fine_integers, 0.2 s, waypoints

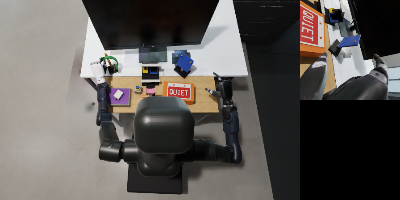R 392 -327 247, 73 58 -38, 57 -20 79, 93, tips 18 66 175, 19 174 184, 0 92 117, -19 97 119, -36 103 117. L 601 345 182, 96 -26 -4, 12 31 94, 7, tips -2 102 160, -1 132 172, 10 97 113, 24 100 112, 41 104 109. Camera -16 19 1138, 31 1 -95, 0 -100 -1
39202,-32746,24747,16204,18440,16225,9266,1848,6601,17454,1917,17380,18388,-5,9221,11679,-1855,9698,11945,-3587,10291,11652,60076,34468,18248,11293,12135,7413,697,-153,10211,16016,-147,13213,17210,966,9688,11262,2435,9998,11203,4120,10368,10853

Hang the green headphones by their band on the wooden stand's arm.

39200,-32764,24750,16199,18457,16208,9136,1851,6559,17451,1925,17460,18360,-5,9221,11679,-1855,9698,11945,-3587,10291,11652,60042,34591,18037,11196,12182,7343,0,-155,10203,16021,-146,13195,17203,966,9688,11262,2435,9998,11203,4119,10368,10850
